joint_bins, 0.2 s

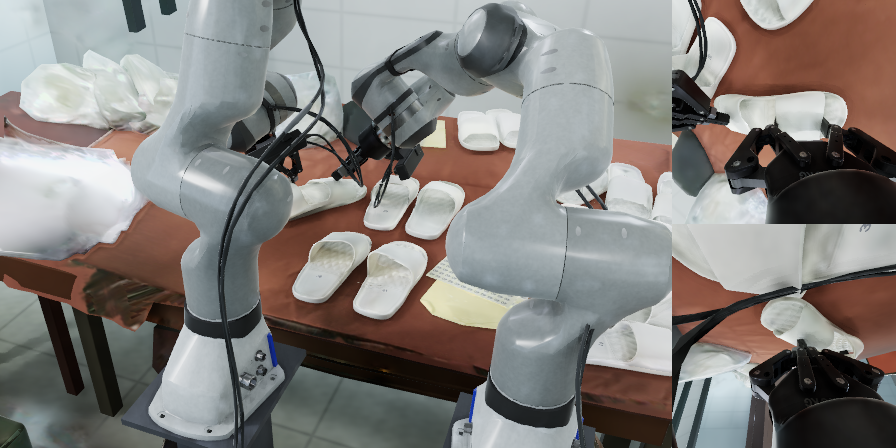R joints 9 54 32 -91 33 156 -93, 595 277 62, 0 68 -73, -100 0 0, 1. L joints -14 18 30 -140 -57 154 17, 475 368 48, 20 -17 -96, -74 61 -27, 70. Camera -693 -231 792, 79 31 -53, 37 -93 -1

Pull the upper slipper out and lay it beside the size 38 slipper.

128 128 128 128 128 128 128 0 133 120 133 118 129 129 139 88
